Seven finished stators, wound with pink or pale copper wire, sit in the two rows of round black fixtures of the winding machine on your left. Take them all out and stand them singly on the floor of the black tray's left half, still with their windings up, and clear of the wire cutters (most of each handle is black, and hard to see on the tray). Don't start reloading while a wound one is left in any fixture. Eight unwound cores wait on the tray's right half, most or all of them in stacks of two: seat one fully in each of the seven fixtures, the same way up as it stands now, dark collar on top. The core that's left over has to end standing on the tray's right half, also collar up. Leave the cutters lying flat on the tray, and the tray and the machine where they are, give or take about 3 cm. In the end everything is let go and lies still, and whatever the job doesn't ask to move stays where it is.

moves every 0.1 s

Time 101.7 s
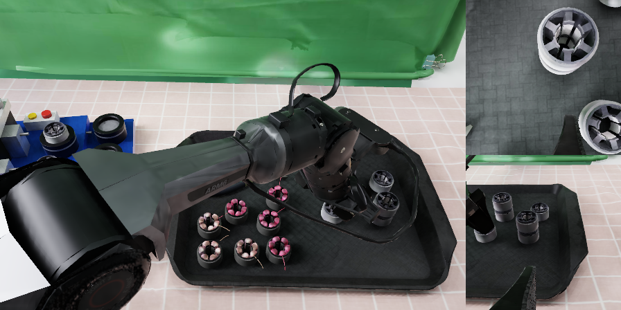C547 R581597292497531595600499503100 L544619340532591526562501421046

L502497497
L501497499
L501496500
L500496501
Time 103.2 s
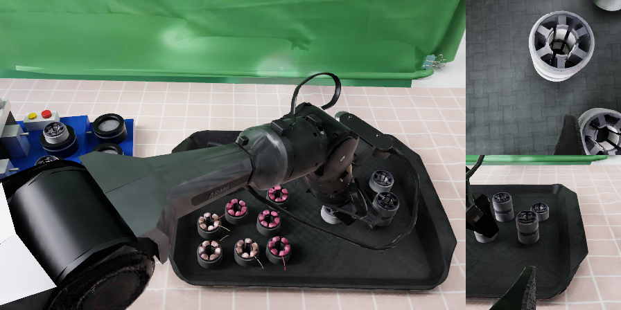C547 R581597292497531595600499503100 L546621340534590527561501421046

L498515500
L498511500
L498510500
L498509500
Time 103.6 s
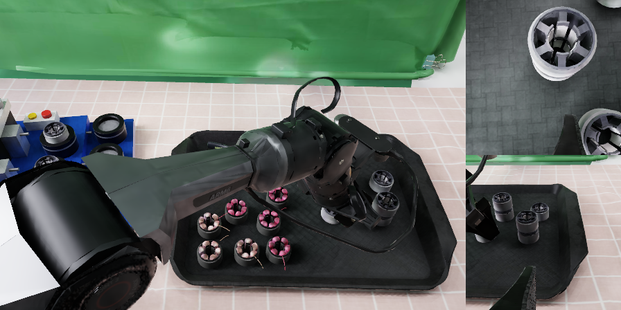C547 R581597292497531595600499503100 L546622340534590527561501421046

L498510500
L498508500
L498505500
L499502500
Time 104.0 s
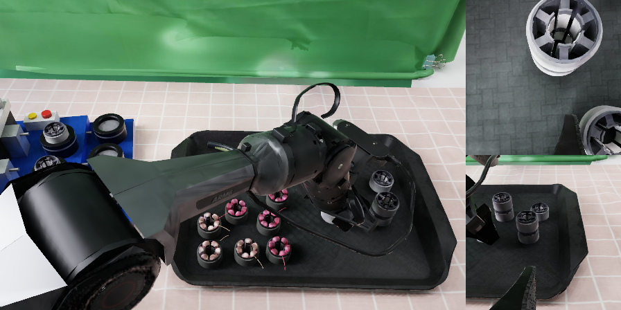C547 R581597292497531595600499503100 L545624339533591526561501421046

hold
hold
hold
L500500500500500500481
L500500500500500500481
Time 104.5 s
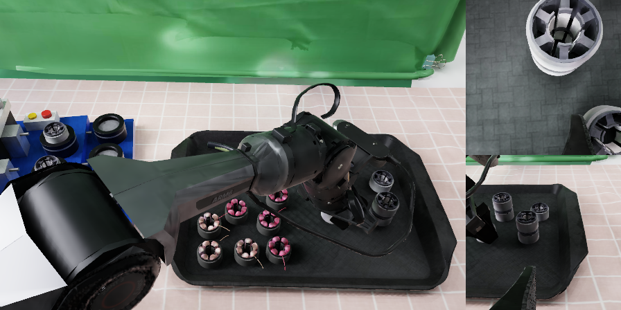C547 R581597292497531595600499503100 L545624339533591526561501421037

L500500500500500500489
L500500500500500500493
L500500500500500500493
L500500500500500500493
L500492500
L500484500
L484471499500493500490
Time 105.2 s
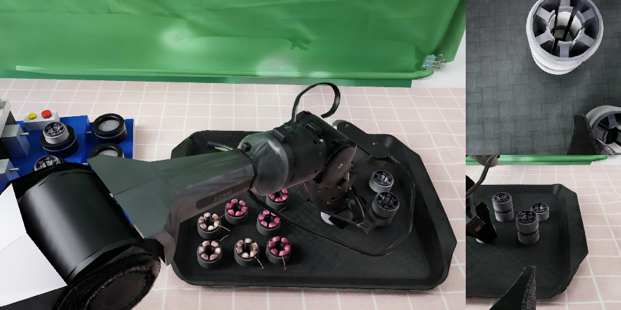C547 R581597292497531595600499503100 L545624339532591526562501421035

L469458498500486500490
L446456496501479499490
L429461497502474499490
L418471498502472499490
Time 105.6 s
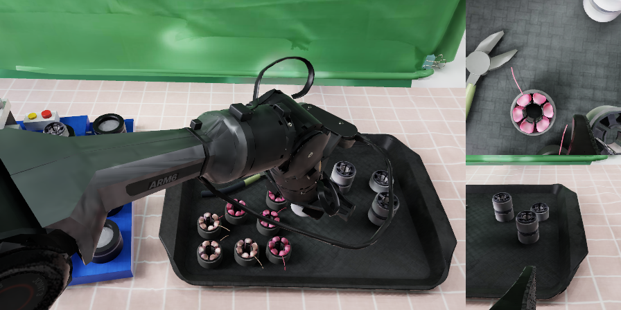C547 R581597292497531595600499503100 L527613336525592531577501436035

L416476499503471499490
L416477498503472498490
L417478498504472498490
L417480497504472498490
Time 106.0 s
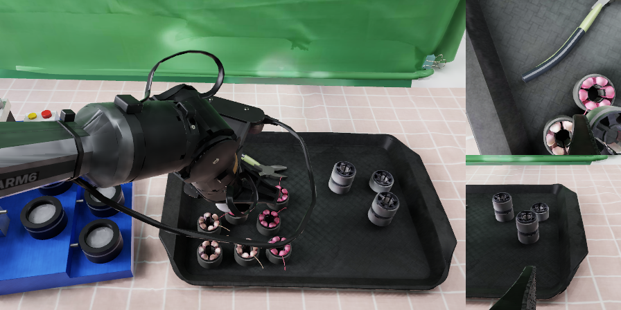C547 R581597292497531595600499503100 L499608334513591538593501464035

L416482497504472499490
L416484496503472499490
L415486496503472499490
L414488494503472500490
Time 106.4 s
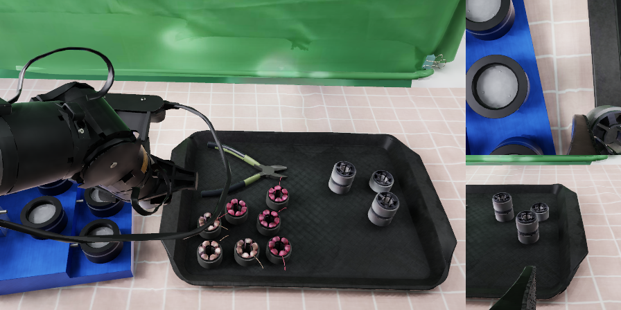C547 R581597292497531595600499503100 L471604332502590543600500495035

L414490493502472501490
L420492493502475501490
L426493493501477502490
L442499494501482502490
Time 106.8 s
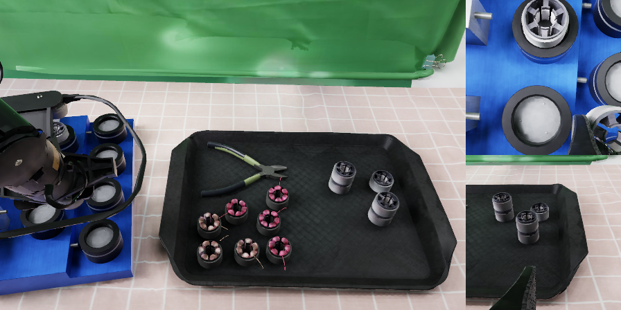C547 R581597292497531595600499503100 L446603329490590542597500523035

L455505494501485502490
L472508496501491501490
L486509500502496501490
L494503502
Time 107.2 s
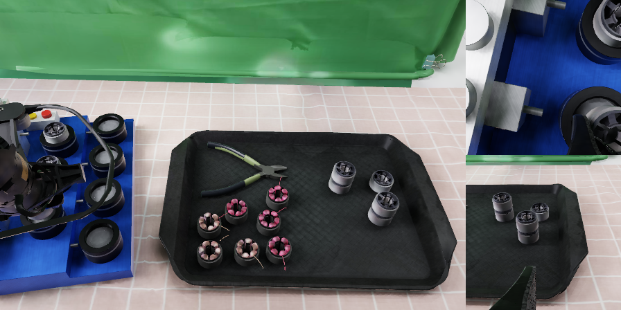C547 R581597292497531595600499503100 L437606327485590540594501533035

L497500503
L497499502
L497499502
L497499501
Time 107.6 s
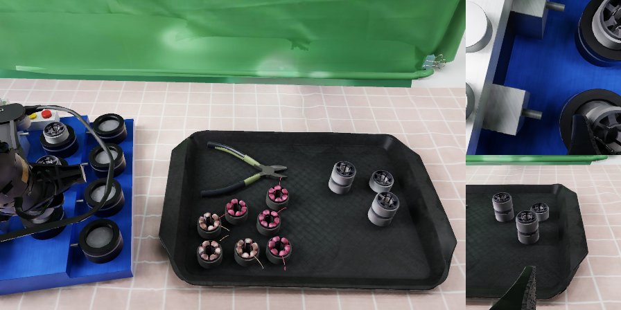C547 R581597292497531595600499503100 L437606328485590542595501532035

L497499501
L498499501
hold
hold
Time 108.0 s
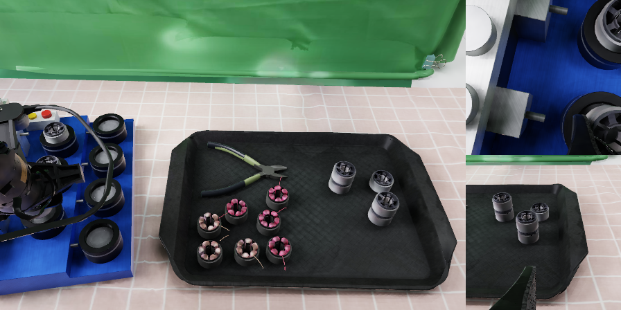C547 R581597292497531595600499503100 L436606328484589542595501533035

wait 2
L500502500499500500490
L501506499498500500490
L501508499497500501490
L501510499496500501490
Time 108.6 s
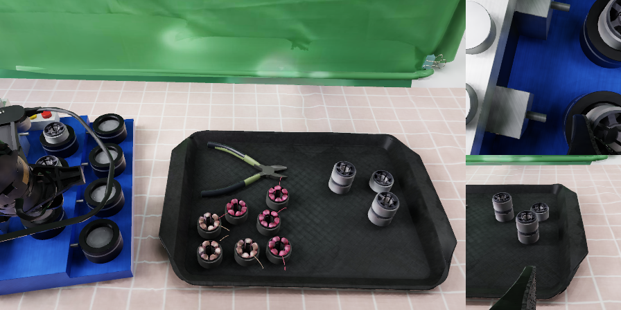C547 R581597292497531595600499503100 L436608328484590540594502533035

L501511499496500501490
L500511499496500501490
L500507500
L500504500499500500490
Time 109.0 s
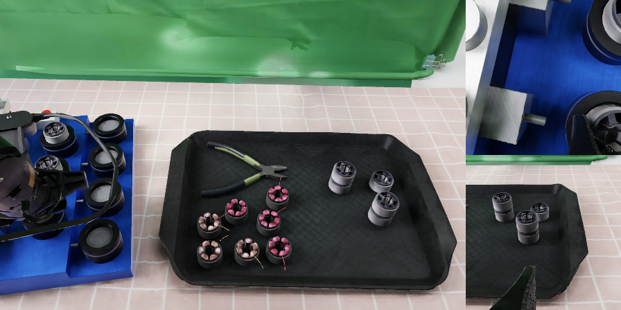C547 R581597292497531595600499503100 L436610328483591538595504532035

hold
hold
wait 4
L500501500499500500514
L500501499499500500513
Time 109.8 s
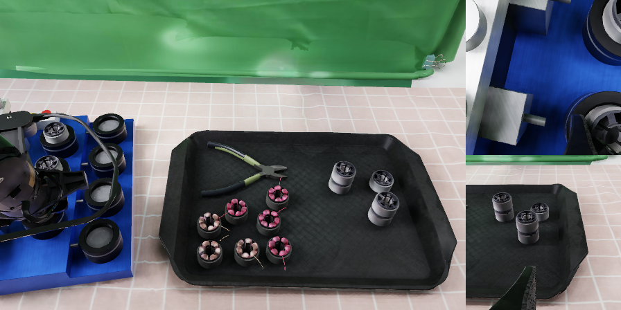C547 R581597292497531595600499503100 L436610328483591538594504533042

L500492500500500499509
L501483500501500497500
L515470501502506497500
L529459502503512498500
